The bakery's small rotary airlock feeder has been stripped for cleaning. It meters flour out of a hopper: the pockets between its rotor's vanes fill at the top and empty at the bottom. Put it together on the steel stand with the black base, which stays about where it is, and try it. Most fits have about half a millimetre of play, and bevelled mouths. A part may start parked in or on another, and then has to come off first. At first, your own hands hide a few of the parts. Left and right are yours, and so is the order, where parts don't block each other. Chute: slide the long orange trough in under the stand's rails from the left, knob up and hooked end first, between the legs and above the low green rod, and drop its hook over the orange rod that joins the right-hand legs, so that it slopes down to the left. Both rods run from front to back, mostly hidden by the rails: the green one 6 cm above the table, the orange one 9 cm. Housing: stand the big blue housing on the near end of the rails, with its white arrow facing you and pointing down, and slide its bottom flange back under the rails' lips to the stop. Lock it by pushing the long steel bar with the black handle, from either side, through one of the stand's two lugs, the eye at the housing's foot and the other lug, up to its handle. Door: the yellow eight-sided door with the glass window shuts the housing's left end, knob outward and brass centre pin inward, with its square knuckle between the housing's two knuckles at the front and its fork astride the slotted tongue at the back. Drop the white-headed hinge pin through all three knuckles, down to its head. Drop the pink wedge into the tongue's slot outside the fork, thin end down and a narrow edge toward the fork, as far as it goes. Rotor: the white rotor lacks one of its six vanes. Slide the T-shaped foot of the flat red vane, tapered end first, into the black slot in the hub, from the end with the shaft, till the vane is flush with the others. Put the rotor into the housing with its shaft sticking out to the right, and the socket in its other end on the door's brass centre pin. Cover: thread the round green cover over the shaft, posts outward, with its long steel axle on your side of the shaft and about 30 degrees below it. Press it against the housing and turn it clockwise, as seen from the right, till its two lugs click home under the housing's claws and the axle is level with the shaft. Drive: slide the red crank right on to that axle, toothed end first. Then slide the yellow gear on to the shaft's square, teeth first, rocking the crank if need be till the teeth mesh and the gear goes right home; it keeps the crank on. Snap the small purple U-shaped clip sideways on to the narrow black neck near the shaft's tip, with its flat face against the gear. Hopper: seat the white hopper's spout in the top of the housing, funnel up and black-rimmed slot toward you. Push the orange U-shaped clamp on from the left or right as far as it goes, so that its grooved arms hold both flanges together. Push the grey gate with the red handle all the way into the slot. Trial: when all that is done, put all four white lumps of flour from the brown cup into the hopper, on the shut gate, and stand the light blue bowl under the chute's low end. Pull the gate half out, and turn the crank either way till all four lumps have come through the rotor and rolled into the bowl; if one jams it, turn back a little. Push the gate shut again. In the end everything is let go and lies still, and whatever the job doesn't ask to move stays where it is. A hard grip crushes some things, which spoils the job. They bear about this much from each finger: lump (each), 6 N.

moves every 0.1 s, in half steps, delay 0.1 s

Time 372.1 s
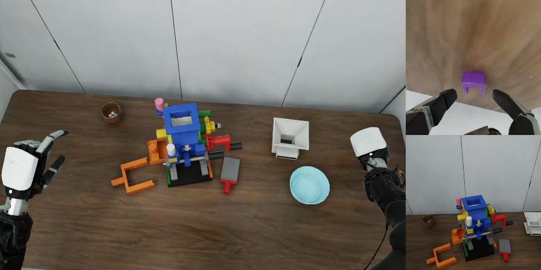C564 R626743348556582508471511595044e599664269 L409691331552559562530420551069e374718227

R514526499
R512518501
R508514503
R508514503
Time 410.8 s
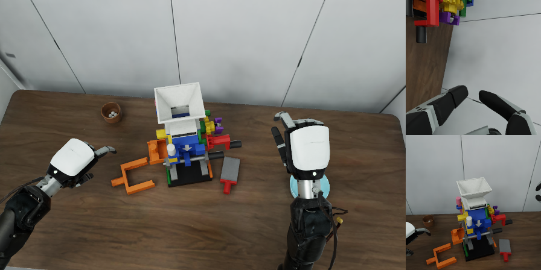C564 R541674339476556579485417554013e554729252 L426723331529595509570473566082e366707244

R567542464500500498500 L499526494486510519500
R563540463500498500500e561500419 L497526494486508519500
R563538459496498502500e565494416 L493524493488508519500
R562538453496498502500 L491524493488508519500
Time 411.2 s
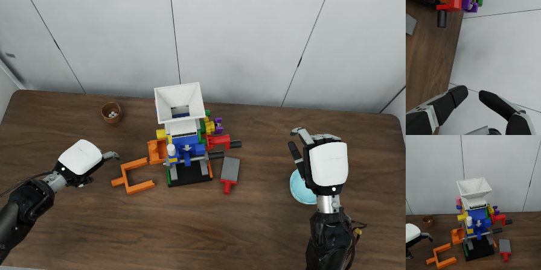C564 R552681332473555579484417553013e563730239 L425728329517598497576489564082e365704249

R560534453496500504500 L489522493486508519500
R554534455497502506500 L488518495488506519500
R547530460497502506500e542482422 L488512497489506517500
R537524465497502506500e544478428 L490510497491506513500
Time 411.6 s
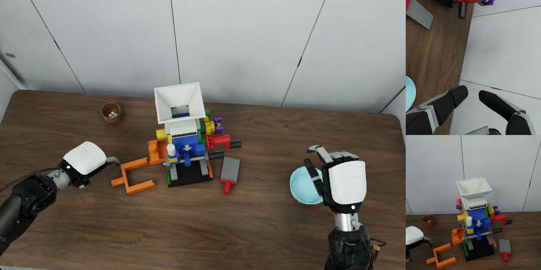C564 R562686323471555578486417554013e570730226 L423733327504599487579505561082e365701253

R532524471 L492508497495504510500
R524520478 L494506497495504508500
R517512485498500504500 L496504496497502506500
R511502493e524482478 L490504499497502508500
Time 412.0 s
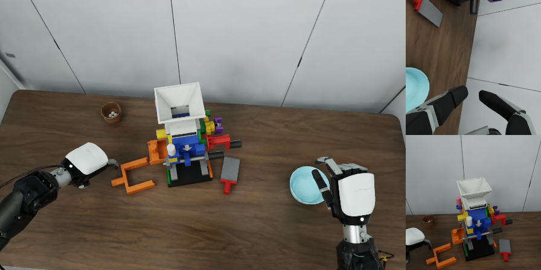C564 R566691318470556577488418556013e575727216 L422735326498598482580512559082e364699256

R506498497e529480482 L488506495493502511500
L488506497493504513500
L488506499495504512500
L488506497495504510500
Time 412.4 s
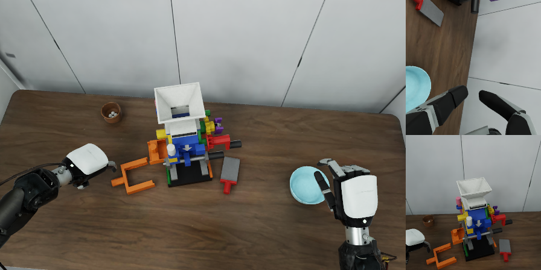C564 R567691318470556577489418556013e578725213 L420737325491597478580520557082e364697258

R502496500 L488506495495502510500
Re515488493 L492502499497502506500
Re515488493
L498498502
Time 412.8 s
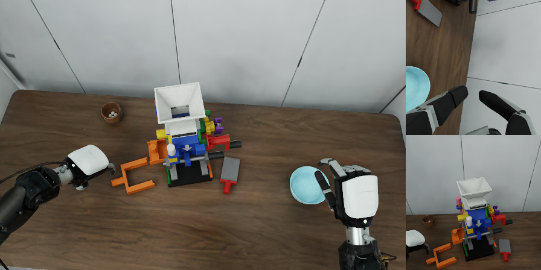C564 R568690318470556577490417555013e579724213 L418738324486596475579525555082e364696259

hold
hold
L498512500
L498524502
L500532500
